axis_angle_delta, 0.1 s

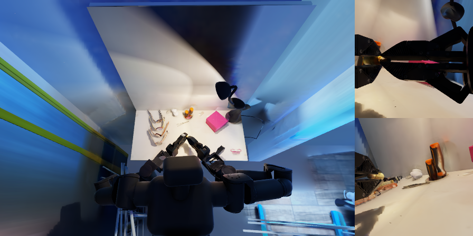R 335 -61 83, 75 62 -24, -37 8 -93, 8. L 359 -36 74, 77 -63 -10, -22 -12 -97, 15. Camera -9 1 1198, 40 1 -92, 1 -100 -1

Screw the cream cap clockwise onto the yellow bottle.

right rotation: -0.10 0.97 0.23 0.4; gripper: 3.0
left position: 0.2 0.2 -0.1; rotation: 0.46 -0.13 0.88 0.6; gripper: 0.0
